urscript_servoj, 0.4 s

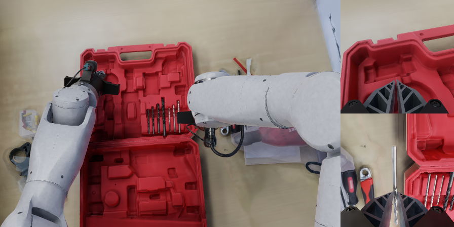R joints 21 -75 -65 -90 0 -13 28, 452 -150 90, 17 -2 -99, 16 99 0, 4. L joints 44 -80 -44 -36 -37 25 -3, 664 88 32, 69 -25 -68, -35 -94 0, 2. Camera 110 4 1101, 36 -7 -93, -19 -98 0
servoj([0.3662, -1.3083, -1.1389, -1.5635, -0.0082, -0.2290, 0.4948]) # right
rq_move(242) # right
servoj([0.7639, -1.4043, -0.7750, -0.6319, -0.6373, 0.4359, -0.0568]) # left
rq_move(250) # left

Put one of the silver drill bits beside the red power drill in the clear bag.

servoj([0.5259, -1.1071, -1.3272, -2.0076, -0.1799, 0.0064, 0.4200]) # right
rq_move(255) # right
servoj([0.7723, -1.4026, -0.7742, -0.6263, -0.6389, 0.4467, -0.0533]) # left
